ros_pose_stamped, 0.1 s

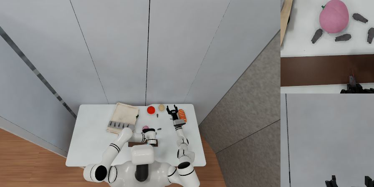R 575 -267 182, 98 20 3, 20 -98 -9, 62. L 261 -67 41, 12 0 -99, 1 -100 0, 13. Camera -83 1 1403, 55 1 -84, 0 -100 -1
right_pose: {position: {x: 0.5749, y: -0.2670, z: 0.1820}, orientation: {x: -0.694, y: -0.041, z: -0.711, w: 0.104}}
right_gripper: {position: 0.0620}
left_pose: {position: {x: 0.2613, y: -0.0669, z: 0.0410}, orientation: {x: -0.998, y: -0.004, z: -0.059, w: 0.001}}
left_gripper: {position: 0.0131}

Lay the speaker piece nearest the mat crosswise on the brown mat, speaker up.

left_pose: {position: {x: 0.2700, y: -0.0666, z: 0.0322}, orientation: {x: -0.998, y: -0.005, z: -0.056, w: 0.000}}
left_gripper: {position: 0.0000}
